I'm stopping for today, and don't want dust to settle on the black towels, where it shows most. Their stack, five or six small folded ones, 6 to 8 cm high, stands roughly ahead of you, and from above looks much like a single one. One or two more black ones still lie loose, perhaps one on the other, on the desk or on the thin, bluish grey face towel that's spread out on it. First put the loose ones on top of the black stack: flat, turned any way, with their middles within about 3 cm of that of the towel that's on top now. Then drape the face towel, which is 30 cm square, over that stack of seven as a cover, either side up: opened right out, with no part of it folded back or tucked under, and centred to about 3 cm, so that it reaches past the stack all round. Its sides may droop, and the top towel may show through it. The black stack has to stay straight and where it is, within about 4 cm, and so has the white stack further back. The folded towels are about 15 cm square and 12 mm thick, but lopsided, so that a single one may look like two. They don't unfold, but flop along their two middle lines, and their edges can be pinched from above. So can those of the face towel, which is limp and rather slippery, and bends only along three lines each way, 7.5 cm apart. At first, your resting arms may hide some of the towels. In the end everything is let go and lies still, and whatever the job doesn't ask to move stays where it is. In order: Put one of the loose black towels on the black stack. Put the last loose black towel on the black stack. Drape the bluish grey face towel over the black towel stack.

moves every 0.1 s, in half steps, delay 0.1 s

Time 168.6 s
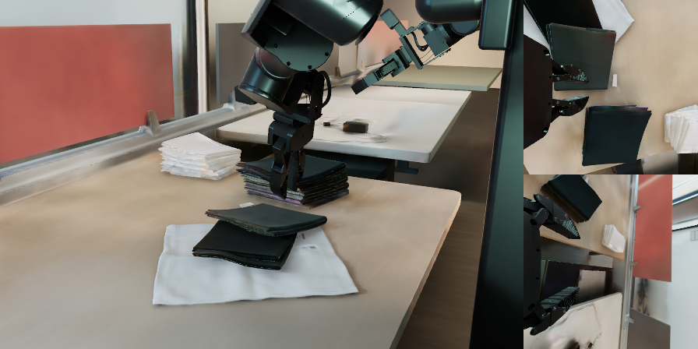C516 R559553629424559527533499594106e670475568 L511592522496595530561478577030e518499427

L505516497
L505508497
L504504498
L503504496
L503504496
L501504497
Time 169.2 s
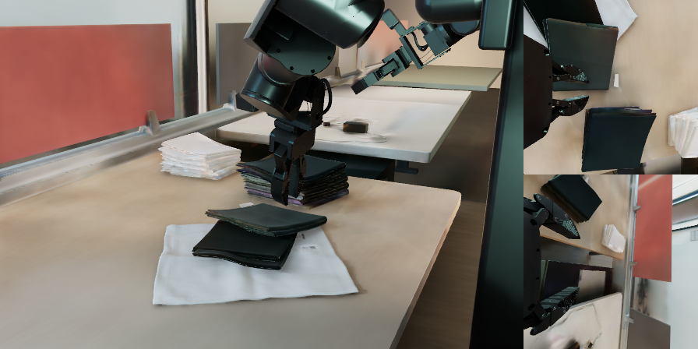C516 R559553629424559527533499594106e670475568 L511594522496595530560479577030e519500428

hold
hold
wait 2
L501506502
L504510503500498500500
L504512503
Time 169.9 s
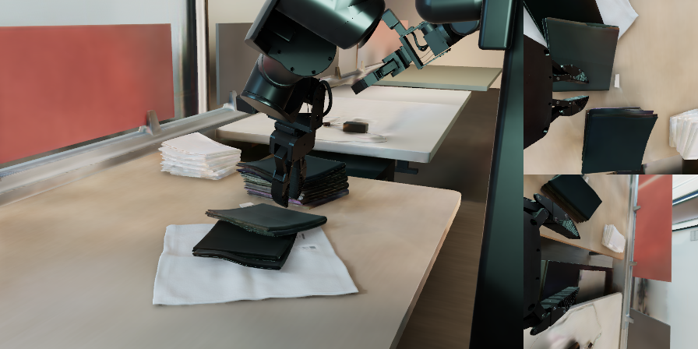C516 R559553629424559527533499594106e670475568 L511595522496595530560479577030e519500428

L504514503
L501514502
L500512500
L500514500
L500514500
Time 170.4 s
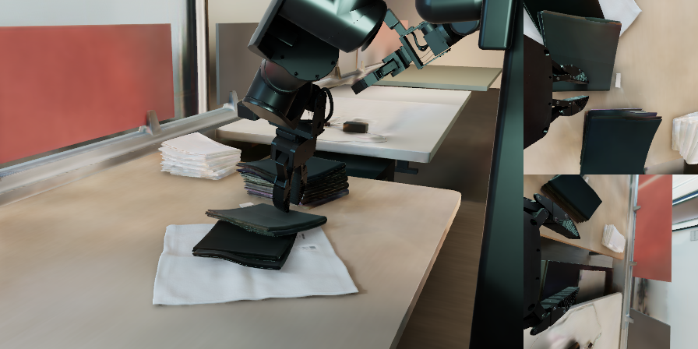C516 R559553629424559527533499594106e670475568 L512598522496595529560479577030e520501429

L500514500
L499514498
L500500500
L500500500
hold
